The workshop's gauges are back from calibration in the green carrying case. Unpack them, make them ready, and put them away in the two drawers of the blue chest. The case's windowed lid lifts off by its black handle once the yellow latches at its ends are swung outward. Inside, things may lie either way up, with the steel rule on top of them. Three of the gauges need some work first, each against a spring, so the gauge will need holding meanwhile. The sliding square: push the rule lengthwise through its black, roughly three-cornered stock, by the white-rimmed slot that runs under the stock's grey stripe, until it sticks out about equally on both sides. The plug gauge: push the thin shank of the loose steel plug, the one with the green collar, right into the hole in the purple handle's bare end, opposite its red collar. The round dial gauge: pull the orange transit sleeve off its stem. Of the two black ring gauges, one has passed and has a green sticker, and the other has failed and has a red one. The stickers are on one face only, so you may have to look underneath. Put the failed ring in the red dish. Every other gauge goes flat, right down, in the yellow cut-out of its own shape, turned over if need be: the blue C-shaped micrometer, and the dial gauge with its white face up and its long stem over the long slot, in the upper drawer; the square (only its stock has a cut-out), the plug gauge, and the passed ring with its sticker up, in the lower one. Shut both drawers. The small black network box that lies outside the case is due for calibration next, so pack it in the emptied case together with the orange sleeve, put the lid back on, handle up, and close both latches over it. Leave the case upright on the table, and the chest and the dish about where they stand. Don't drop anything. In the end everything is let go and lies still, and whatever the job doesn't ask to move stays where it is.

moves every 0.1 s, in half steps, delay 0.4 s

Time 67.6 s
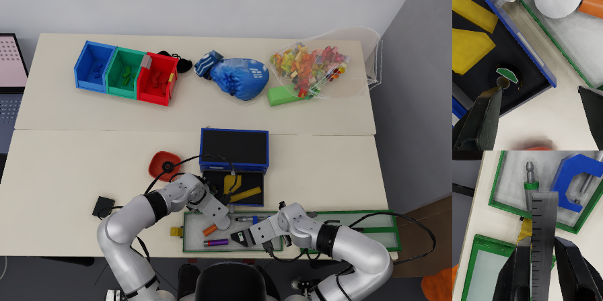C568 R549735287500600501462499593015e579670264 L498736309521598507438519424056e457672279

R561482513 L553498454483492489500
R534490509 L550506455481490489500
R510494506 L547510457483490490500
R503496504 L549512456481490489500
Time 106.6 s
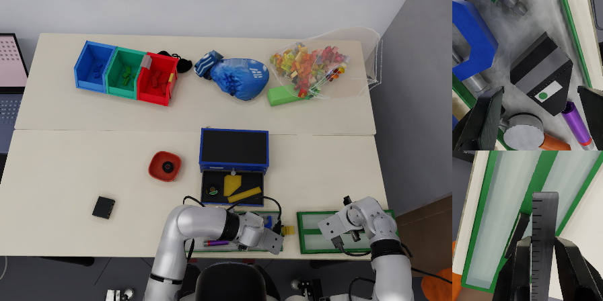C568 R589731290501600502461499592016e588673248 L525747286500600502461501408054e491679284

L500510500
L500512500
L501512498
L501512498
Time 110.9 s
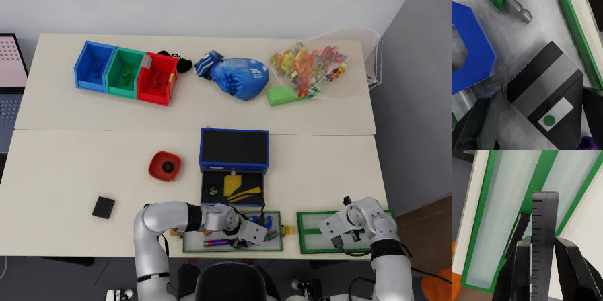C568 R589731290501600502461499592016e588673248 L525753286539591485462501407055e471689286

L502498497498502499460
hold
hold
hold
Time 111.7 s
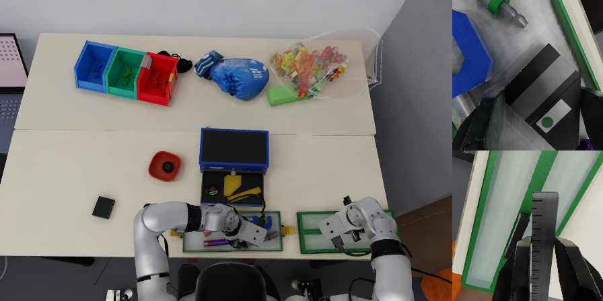C568 R589731290501600502461499592016e588673248 L526753286539591484461501408050e471688286

R436456504503500540490 L495450504499490490490
R427450503504500546490 L493454508498484478490
R423450503503500548490 L496460511498480471490
R423448503503500548490 L495466513497476464490
R421446502503498548490 L498466512495478463490
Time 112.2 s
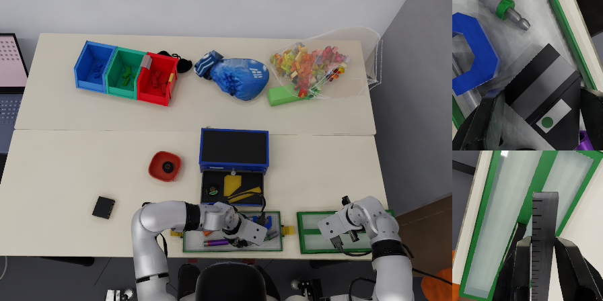C568 R585729290492600501462496592016e588673248 L525749286541590485462502407050e469686285

R423446503505498549490 L498464515494478460490
R421446502504498550490 L498462517494478460490
R422444500504498550490 L498462517493480459490
R422444500502498549490 L498462517493480459490
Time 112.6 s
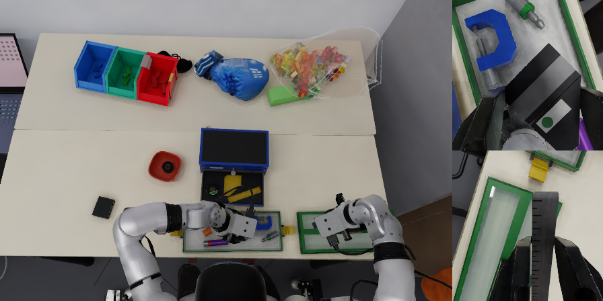C568 R571720290463593503466484593016e588672246 L522742290558581491477506403050e458686282

R424442501502500549490 L498460517491482458490
R426442502504500550490 L495460522491480458490
R424442501504500550490 L495458522489482457490
R426442502504500550490 L494458524489484457490
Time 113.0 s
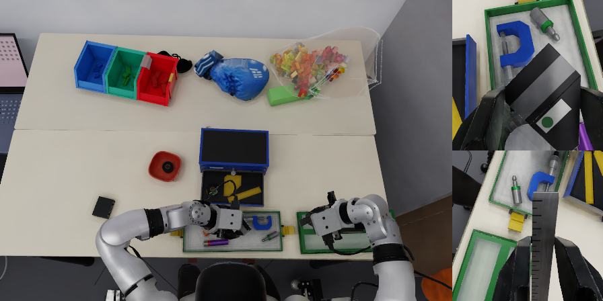C568 R561714290442582503470475592016e588672246 L521738292573568497490505401050e450688277

R427442501502500549490 L492458523488484455490e481530476
R428442499502500549490 L491458525488484455490e485532478
R428440499502498549490 L490456526488486455490
R426442498502498549490 L489452528489488457490
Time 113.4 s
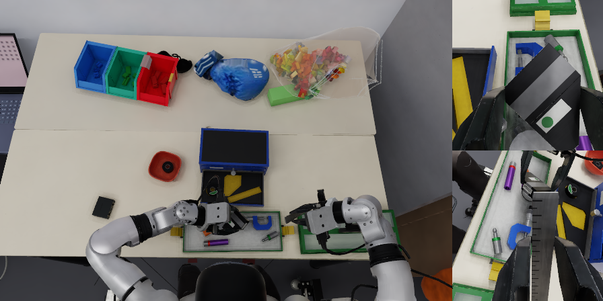C568 R547705290420560505480466592016e588672246 L519733296588548503504499400050e445693272

R428440499502498549490 L487456527487488457490
R429440497502498549490 L486458524486490456490
R430440498502498549490 L486458524486492456490
R437444497502500547490 L486460524487494458490
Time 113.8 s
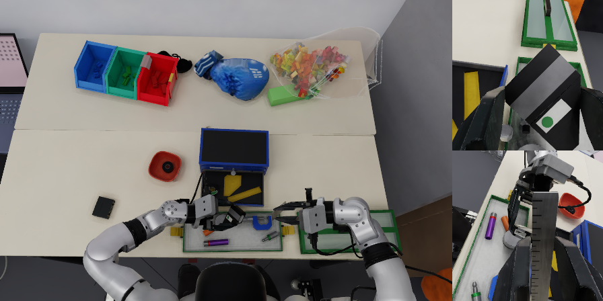C568 R537697290409540506489462592016e588672247 L517729299596528507510490401050e443697269

R455456498501500535490 L489470519490494469490
R464462499501500530490 L489474517491496475490
R469464499502500526490 L491478513492496477490
R470466497502498526490 L491480511492498477490
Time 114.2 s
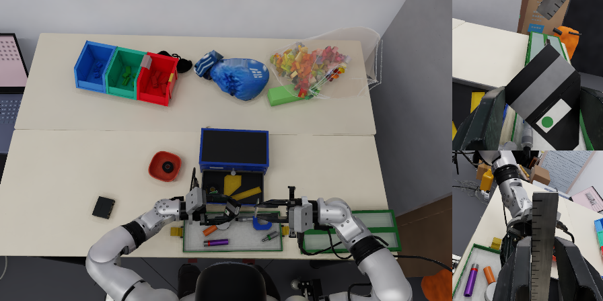C568 R525689290401515505499460591015e587673251 L515723302599506510511479403050e443701267

R474470497502498522490e498512517 L492482510495498481490
R479476500501500519490e497512514 L492484510495498484490
R485478498504500514490 L493486508497498489490
R490482494505498507490 L493486508494498485490
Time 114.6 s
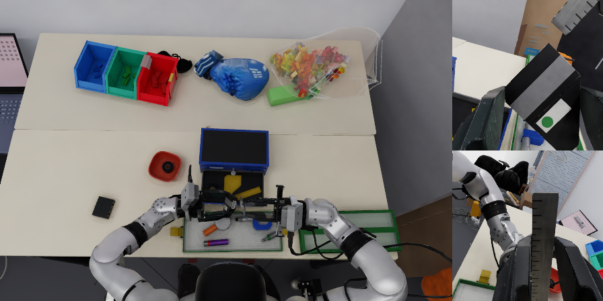C568 R517684290400497505506459591015e586673255 L514720304599491511508471405050e444704267

R496488495 L492484510492498482490
R497492496 L491482513492498477490
R497492496 L491480513492500477490
R497492496 L492484510495500484490
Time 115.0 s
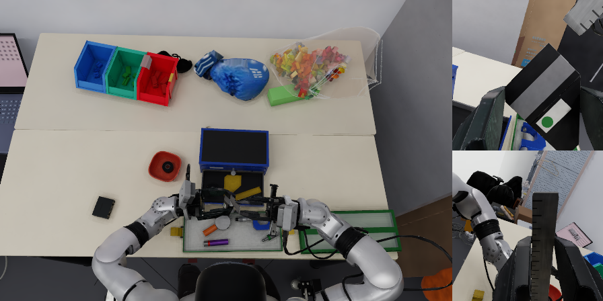C568 R515682291401490506509460591016e585675257 L513718305598485512507469405050e445706267

R497494496 L494490506496498491490e502514492
R499496497 L496494503e499512490
L497496501
L500494500
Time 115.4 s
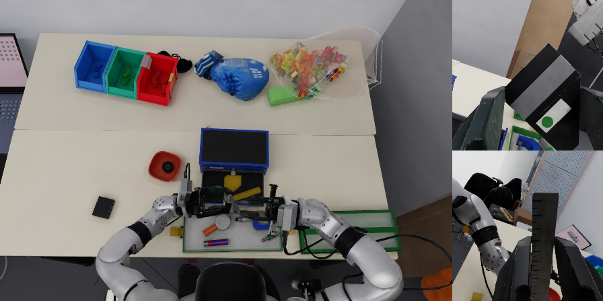C568 R514681290401489506509460591016e585675258 L513716307596475512503465407050e446708267

hold
hold
hold
hold
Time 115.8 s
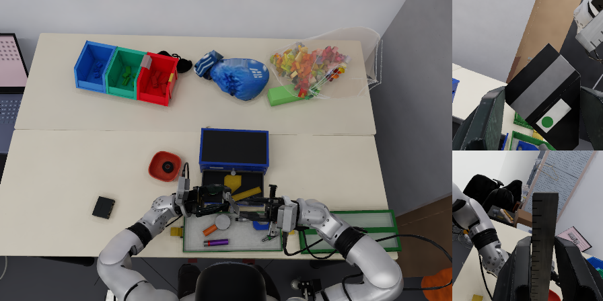C568 R514681290401489505509460591016e585675258 L512715308595472514503463407050e446710266

hold
hold
hold
R499500502
L500498500
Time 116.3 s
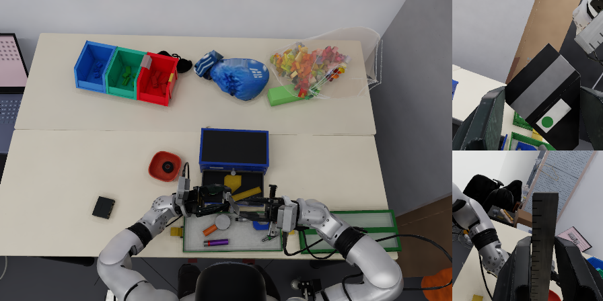C568 R514681290401489505509460591016e585675258 L512715307595472514503463407050e446710266

R498504503499500497490 L501496498
R496504503 L501494498
R495506504 L499494497
R496508507497502498490 L499494497
R497508505 L500494500
R500508504
R499508502
